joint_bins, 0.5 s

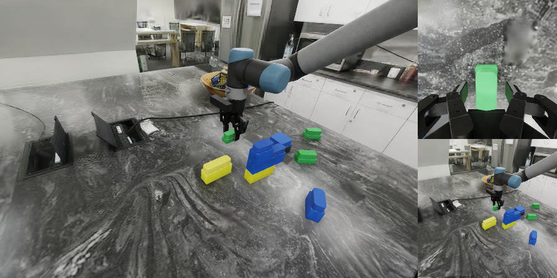R joints -197 -54 91 -127 -90 -84, 673 -59 29, 0 1 -100, 92 -39 0, 54. Camera 431 499 424, 43 -70 -58, -84 -54 4

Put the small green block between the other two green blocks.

128 128 128 128 128 128 15
